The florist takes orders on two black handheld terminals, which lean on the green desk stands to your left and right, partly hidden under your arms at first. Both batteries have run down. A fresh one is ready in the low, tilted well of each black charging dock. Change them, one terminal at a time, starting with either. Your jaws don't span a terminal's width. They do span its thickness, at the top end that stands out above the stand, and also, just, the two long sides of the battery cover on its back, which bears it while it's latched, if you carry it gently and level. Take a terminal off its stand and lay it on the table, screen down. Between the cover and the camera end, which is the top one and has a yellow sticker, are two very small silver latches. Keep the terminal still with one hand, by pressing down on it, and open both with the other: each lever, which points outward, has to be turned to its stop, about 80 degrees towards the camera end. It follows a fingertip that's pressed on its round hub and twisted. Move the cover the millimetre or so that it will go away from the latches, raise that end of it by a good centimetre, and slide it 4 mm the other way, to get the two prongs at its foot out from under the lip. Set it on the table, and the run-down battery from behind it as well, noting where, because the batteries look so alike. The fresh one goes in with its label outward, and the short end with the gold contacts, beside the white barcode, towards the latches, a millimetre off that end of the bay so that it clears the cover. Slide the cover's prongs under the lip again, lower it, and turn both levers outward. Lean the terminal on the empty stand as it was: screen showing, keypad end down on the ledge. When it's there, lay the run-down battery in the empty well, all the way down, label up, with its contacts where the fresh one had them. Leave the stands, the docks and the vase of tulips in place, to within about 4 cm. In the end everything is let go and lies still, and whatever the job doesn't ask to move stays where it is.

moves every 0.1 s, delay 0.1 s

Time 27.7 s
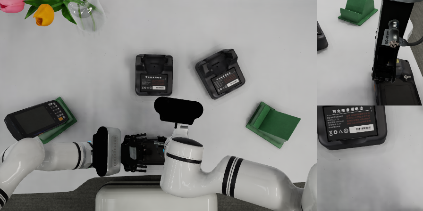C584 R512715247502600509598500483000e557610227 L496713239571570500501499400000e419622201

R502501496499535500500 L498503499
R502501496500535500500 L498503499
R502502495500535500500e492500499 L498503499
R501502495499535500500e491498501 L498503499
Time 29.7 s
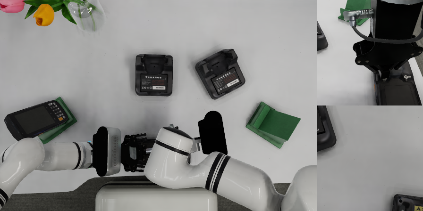C584 R513713245509600502515500401000e552613224 L496713239571570500501499400000e419622201

R500498493501539502500e508500501 L498503499
R501500490501543502500e508501500 L498503499
R499499492501544502500 L498503499
R499500491500547502500 L498503499
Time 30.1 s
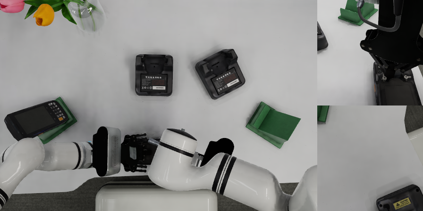C584 R513712242505600499457502410000e554613224 L496713239571570500501499400000e419622201

R498501489499548502500 L498503499
R497501487498546501500 L498503499
R498501488498545500500 L498503499
R497501488498545501500e506505495 L498503499
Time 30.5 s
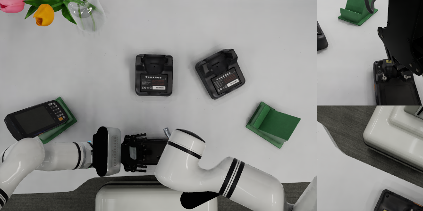C584 R512712238502600496408500462000e557617220 L496713239571570500501499400000e419622201

R498501488497545501500e507504495 L498503499
R500501492497539500500 L498503499
R500503492497535499500 L498503499
R498505493498519500500 L498503499
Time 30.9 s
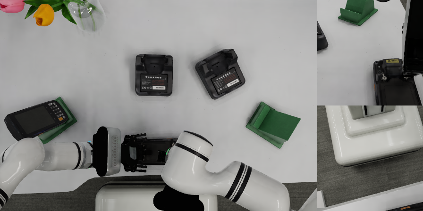C584 R511712235498600493403500526000e559620218 L496713239571570500501499400000e419622201

R499506496499505500500e502497504 L498503499
R500506499e502494508 L498503499
R501503503 L498503499
R501502502 L498503499
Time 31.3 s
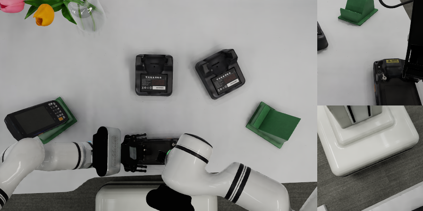C584 R511715233497600492407500536000e559620218 L496713239571570500501499400000e419622201

R500502500 L498503499
R501502500500495500500 L498503499
R501502500500490500500e501491510 L498503499
R502502500500478500500e499487514 L498503499
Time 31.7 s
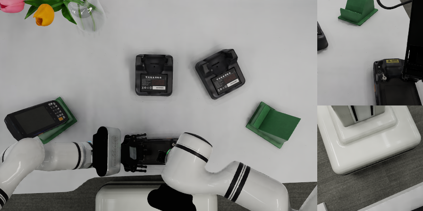C584 R511715233498600492404500529000e559618219 L496713239571570500501499400000e419622201

R503501500500467500500 L498503499
R503501500500464500500 L498503499
R502502501500462500500 L498503499
R502502501500464500500 L498503499
